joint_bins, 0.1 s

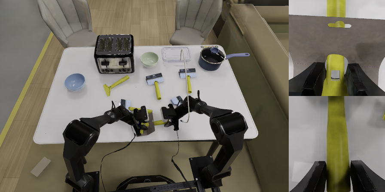R joints 9 106 -54 41 45 -111, 289 -123 29, -3 46 -89, 100 8 1, 27. L joints -36 110 -58 -56 34 99, 279 -1 26, 3 -56 -83, -100 -7 1, 23. Camera -86 27 906, 54 -4 -84, -6 -100 0

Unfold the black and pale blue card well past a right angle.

128 128 128 128 128 128 0 129 128 128 126 129 130 0
